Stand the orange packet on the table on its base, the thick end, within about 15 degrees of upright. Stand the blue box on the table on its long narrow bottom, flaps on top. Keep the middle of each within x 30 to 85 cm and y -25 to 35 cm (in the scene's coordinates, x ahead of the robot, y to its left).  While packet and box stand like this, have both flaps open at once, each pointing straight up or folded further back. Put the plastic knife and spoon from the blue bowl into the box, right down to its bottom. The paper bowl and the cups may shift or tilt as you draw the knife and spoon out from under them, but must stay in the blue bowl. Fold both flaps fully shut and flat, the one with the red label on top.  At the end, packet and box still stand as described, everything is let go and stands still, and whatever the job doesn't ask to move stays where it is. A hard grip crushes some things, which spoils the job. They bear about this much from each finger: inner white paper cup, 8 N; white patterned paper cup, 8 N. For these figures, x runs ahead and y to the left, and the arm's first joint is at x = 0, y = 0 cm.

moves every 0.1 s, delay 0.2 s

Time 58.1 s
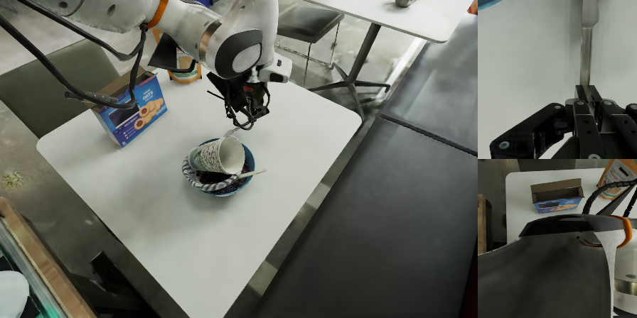C555 R508629372503600506449496586009e429510294

R444456486505505487492
R442451482504506486492
R445445480504508484492
R444439480505511480492
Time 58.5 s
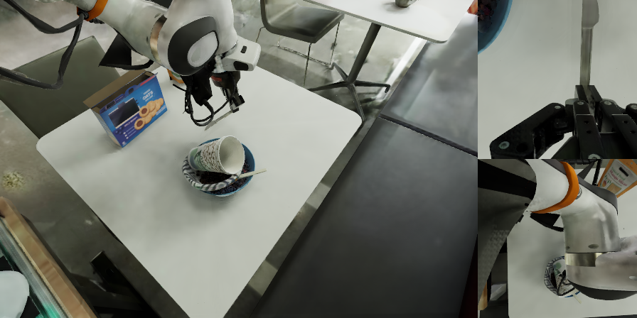C555 R494619374516598513454496589009e417495290

R452452483504508485492
R449450485505509485492
R450447485505510484492
R449442487504513481492
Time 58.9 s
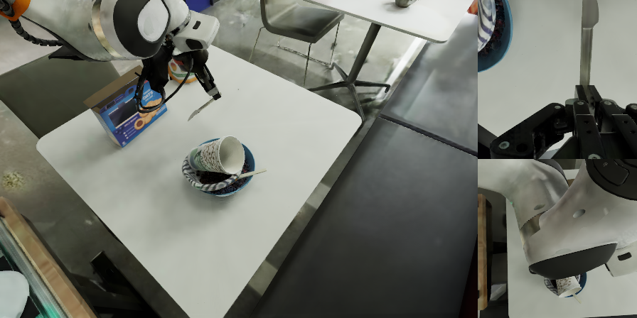C555 R483605372534593512463501593009e402484284

R445438487503514480492
R444437489503515479492
R446438490502514478492
R447444492502513477492
